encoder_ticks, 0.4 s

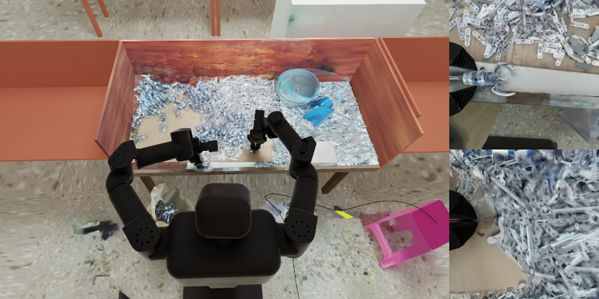R joints -84 -23 94 -42 -155 58 -62, 566 -192 14, 5 -1 -100, -17 -99 1, 3. L joints -90 36 -101 -102 40 61 -42, 465 105 14, 1 -17 -98, -100 -6 0, 18. Camera -160 10 1251, 50 -2 -87, -3 -100 1
1088,1791,3113,1571,288,2704,1347,3,1019,2455,902,889,2508,2742,1568,18

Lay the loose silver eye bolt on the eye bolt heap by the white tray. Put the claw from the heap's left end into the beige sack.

1080,1783,3109,1558,271,2706,1328,0,1005,2459,905,878,2514,2753,1558,0
